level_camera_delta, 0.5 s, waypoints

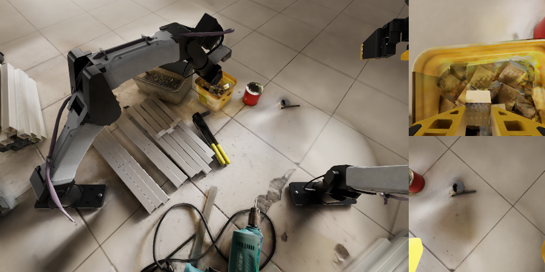R 438 235 351, 1 87 49, 100 -1 -1, 94. L 47 442 498, 41 83 39, 69 0 -73, 18. Camera 552, 2 88 47, 100 -2 0

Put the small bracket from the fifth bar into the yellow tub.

R500500500 L498502501499499500495
